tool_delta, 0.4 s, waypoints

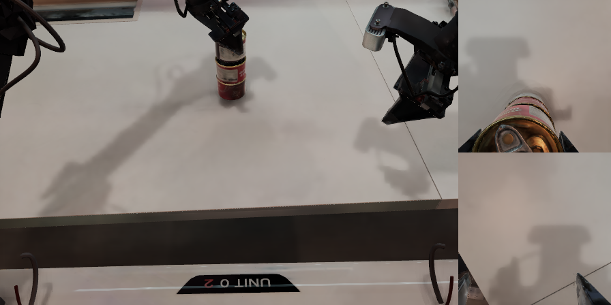R 219 365 430, -37 91 17, 44 1 90, 75. L -10 372 604, 37 91 16, 42 -1 -91, 52. Camera 479, -2 73 68, 100 3 0

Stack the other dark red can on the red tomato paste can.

R500500500500500500501 L499500504500500500524
